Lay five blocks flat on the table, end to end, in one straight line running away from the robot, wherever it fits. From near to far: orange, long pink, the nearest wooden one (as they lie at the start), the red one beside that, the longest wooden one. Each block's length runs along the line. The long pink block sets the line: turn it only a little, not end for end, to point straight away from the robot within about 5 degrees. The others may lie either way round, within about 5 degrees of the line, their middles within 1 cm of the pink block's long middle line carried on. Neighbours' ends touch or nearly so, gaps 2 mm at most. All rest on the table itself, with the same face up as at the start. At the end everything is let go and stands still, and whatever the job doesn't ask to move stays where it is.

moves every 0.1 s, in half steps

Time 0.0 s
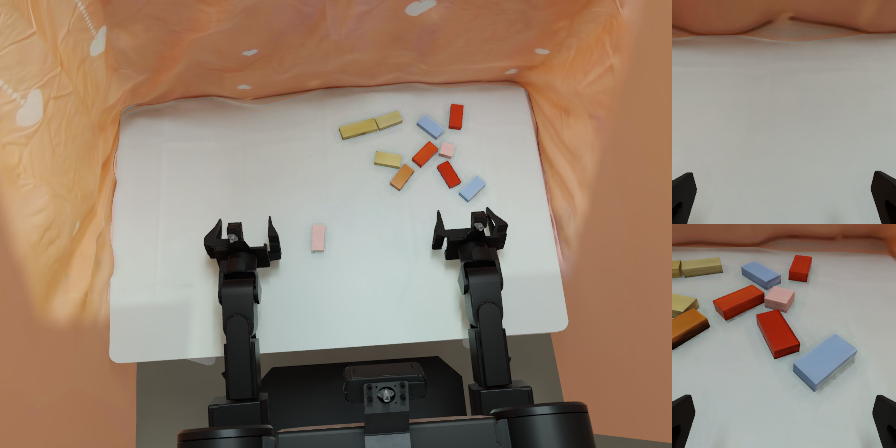C572 R563792347495537593600499506100e582788227 L450789342497536593600499504099e445788222

L504498502e498500504
R502504499 L516488511502502499500e491500514
R502504499 L536478521500504497500e484498532
L552462533502508496500e472496553
L563454537502510496500e462492566
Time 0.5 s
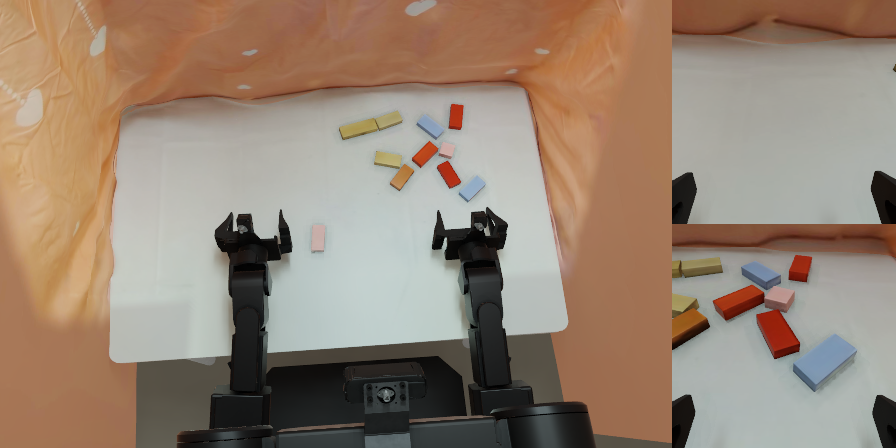C572 R563792347495537593600499506100e582788227 L458787346499538592600495503099e443788228

L574454535499510498500e457488575
L586454528499512498500e457482582
L592458519496514498500e455476586
L588472504490516500500e453470588
L582482493488516501500e455464586
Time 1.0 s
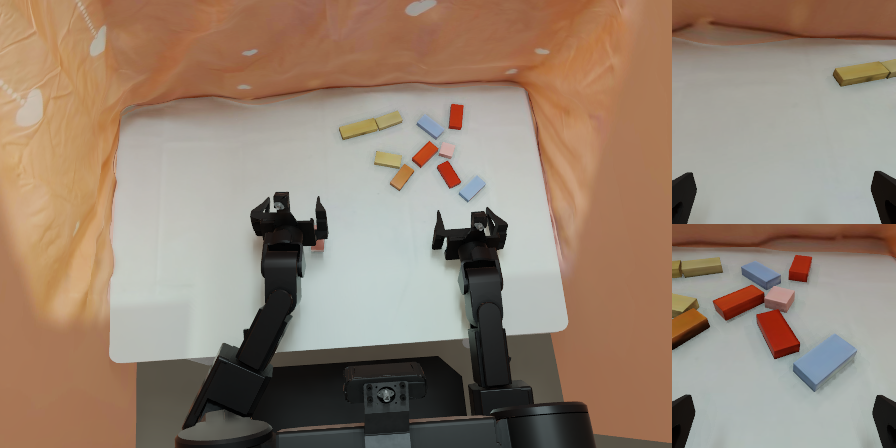C572 R563792347495537593600499506100e582788227 L478781350507547588600491497099e433783248

L570494483485512504500e455460584
L558506474482512506500e460456580
L543514468482510509500e463454573
L525524464483506510500e465454564
L517528462483506510500e469456556
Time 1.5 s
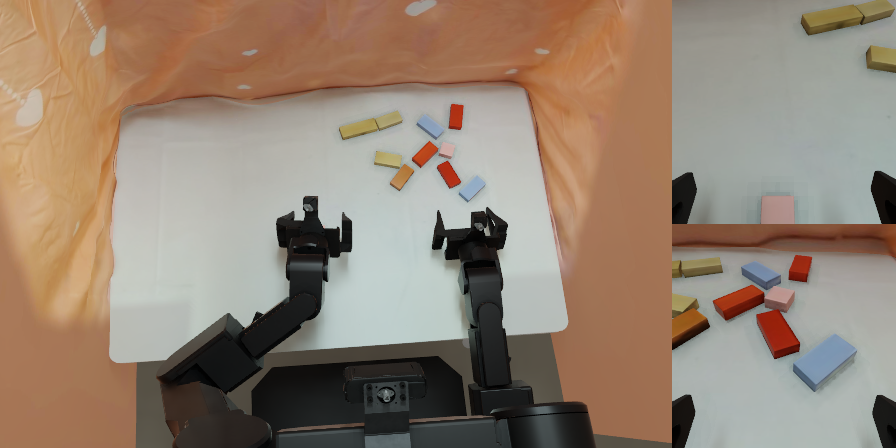C572 R563792347495537593600499506100e582788227 L489786342508563577600495494099e425773267

L502528463483504510500e474460545
L494522469486502508500e476466535
L490514477490502507500e482472526
L495506486496502505500e488482517
L496498495e493490508
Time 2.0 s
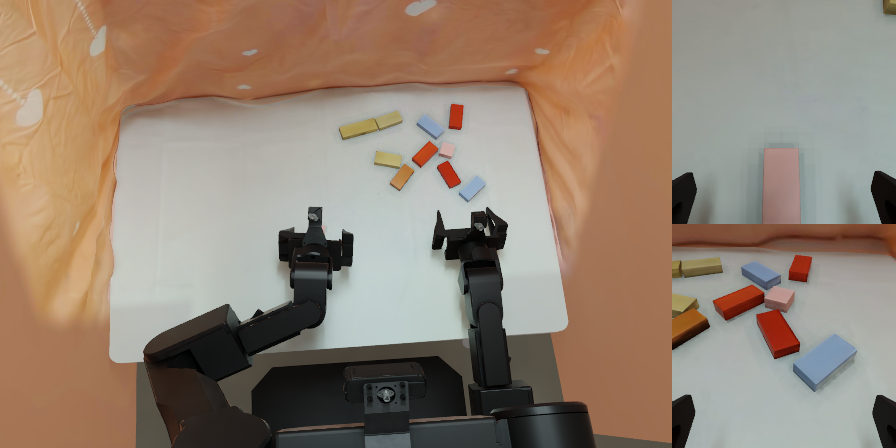C572 R563792347495537593600499506100e582788227 L488792336504571570600500495099e422767274

L499496498
L496496501
L496494501
L496496501
L496494501
L497496500
hold
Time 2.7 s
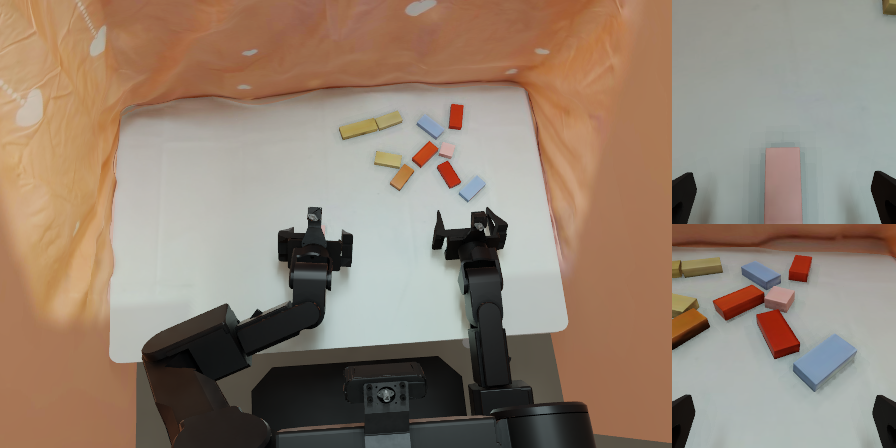C572 R563792347495537593600499506100e582788227 L488791336504571570600500494099e421766274

hold
hold
hold
L498514501500500500460
L498528501500500500460
L496538501498496501473
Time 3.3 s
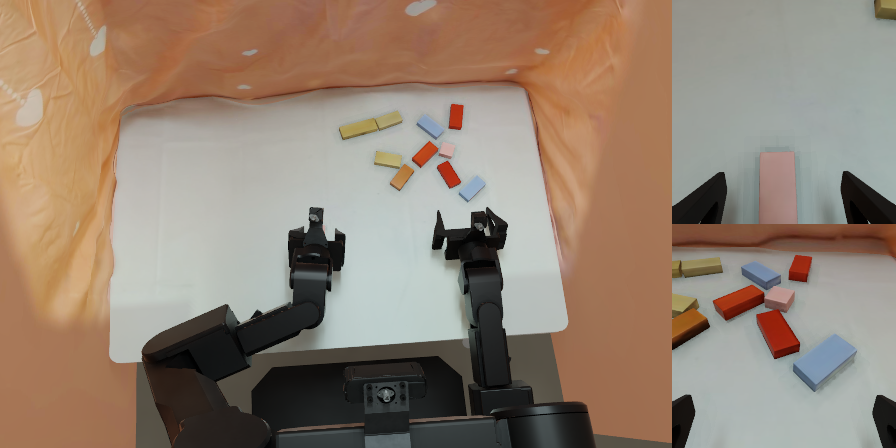C572 R563792347495537593600499506100e582788227 L488792336505569572600500493060e421766273

L492546496494496502493
L498538497496496501500
L499530498
L502534499
L505536496
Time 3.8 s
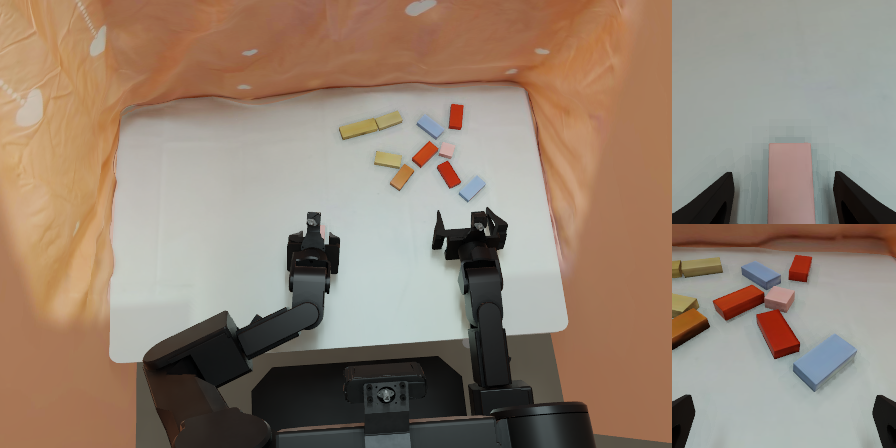C572 R563792347495537593600499506100e582788227 L486799336503570571600501494056e421769270

L505528496
L509520496
L510514497
L512512499
L510510497
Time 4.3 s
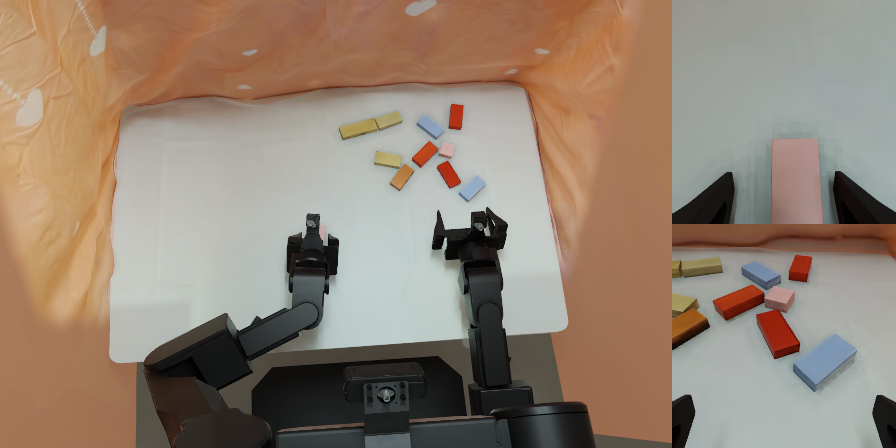C572 R563792347495537593600499506100e582788227 L486801336503570571600502495056e421769269

L512508496
L512508496498500497492
L512506496498500497492
L508506497496500498490
L503502500499500498495
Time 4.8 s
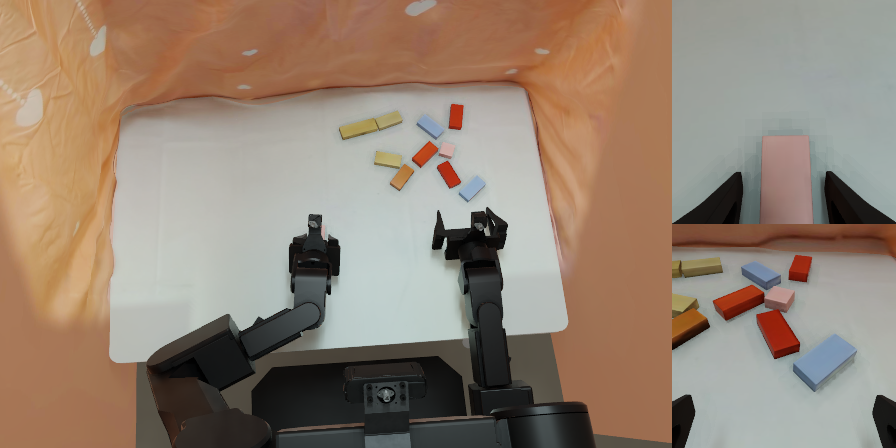C572 R563792347495537593600499506100e582788227 L487802336504571570600500494044e422770269

L501500502500500500471
L502500499500500500473
L502500499500500500486
L502500499500500500491
L502500499500500500491
L502500499500500500491
L494492512500494500490
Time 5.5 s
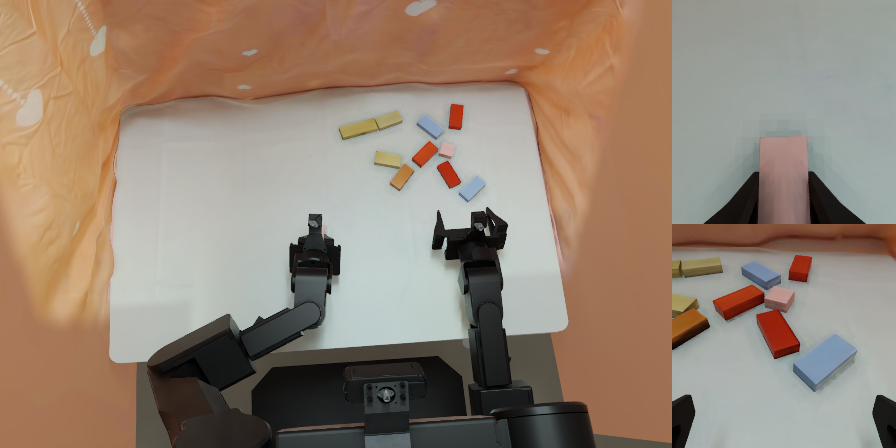C572 R563792347495537593600499506100e582788227 L487802336504571570600500495026e423770269

L488482524500488500490
L487486530501486502490
L487488532504486502490
L489492526503488500490
L491492524503490500490
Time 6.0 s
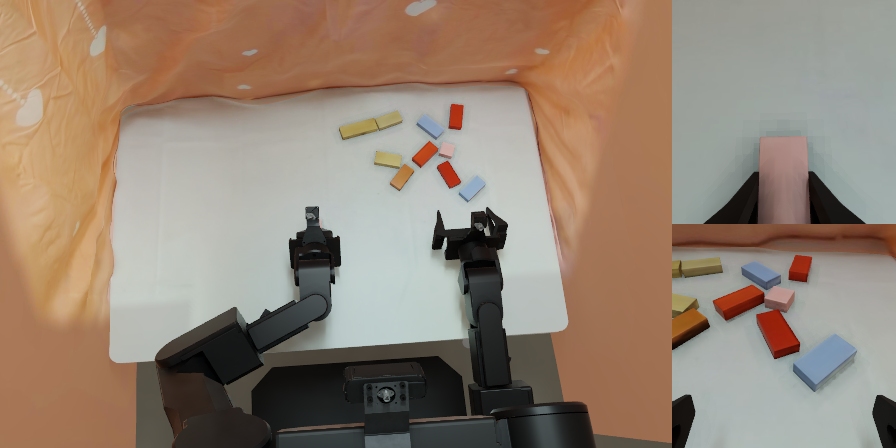C572 R563792347495537593600499506100e582788227 L486802339497572569600499505026e426770271

L488490527504490502490
L488492527504488502490
L492492519503492500490
L495490514
L494490509
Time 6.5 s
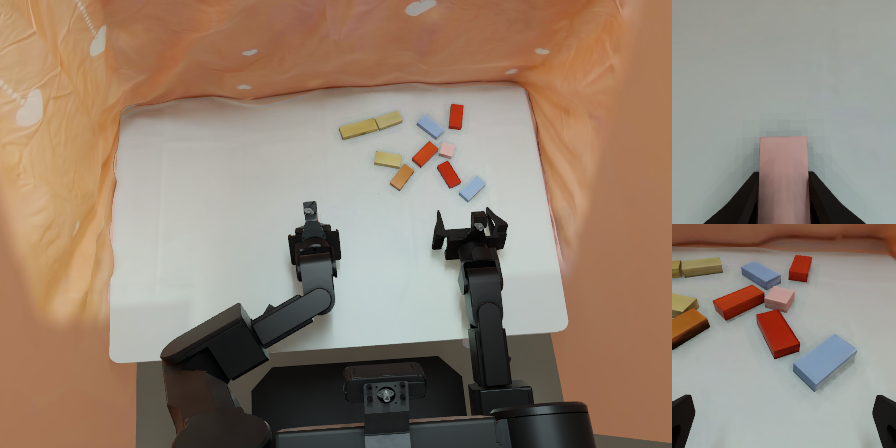C572 R563792347495537593600499506100e582788227 L485802342493572569599500511026e428771273

L494490509
L494490509
L494490509
L494492509
L495494506
L497498502
hold
